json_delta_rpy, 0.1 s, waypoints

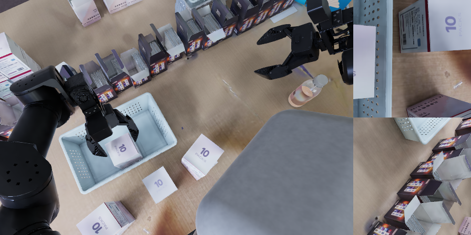R 362 -314 269, 48 54 -69, 74 -67 -2, 92. L 366 152 123, -54 4 -84, 6 100 1, 92. Camera 164 72 882, 25 -16 -95, -53 -85 0

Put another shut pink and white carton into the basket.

{"right": {"position": {"x": -5.3, "y": 9.7, "z": 6.3}, "rotation": {"roll": -1.8, "pitch": 1.7, "yaw": 9.4}}, "left": {"position": {"x": -2.8, "y": 4.3, "z": 16.2}, "rotation": {"roll": -0.3, "pitch": 0.1, "yaw": 0.5}}}
